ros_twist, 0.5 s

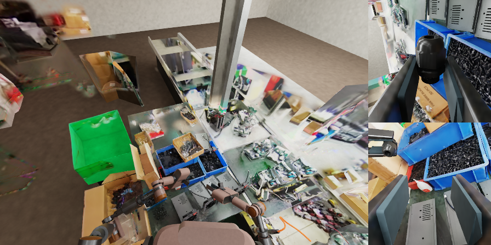R 434 -86 246, 62 65 -44, 42 -75 -51, 35. L 497 40 255, 49 -64 -59, -32 49 -81, 21. Camera -60 61 1315, 70 3 -71, 5 -100 0

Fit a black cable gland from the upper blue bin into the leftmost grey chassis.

right_twist: {linear: {x: 0.026, y: 0.144, z: 0.001}, angular: {x: 0.14, y: 0.08, z: 0.15}}
right_gripper: {position: 0.035}
left_twist: {linear: {x: -0.004, y: -0.002, z: -0.001}, angular: {x: -0.01, y: 0.00, z: 0.05}}
left_gripper: {position: 0.010}
